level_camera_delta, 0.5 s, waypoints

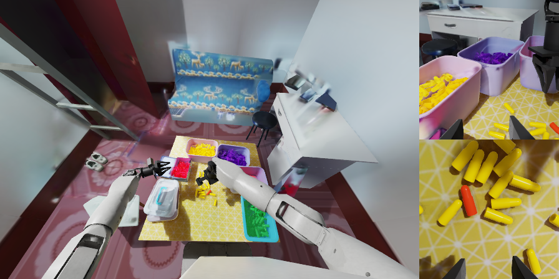R 3 871 342, -14 99 -6, -52 -2 85, 34. L -254 749 396, 93 9 37, 37 1 -93, 34. Base. Camera 1003, 0 78 63, 100 0 0

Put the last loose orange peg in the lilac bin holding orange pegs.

R499572461496507501501 L500500500500500500501 B500500500
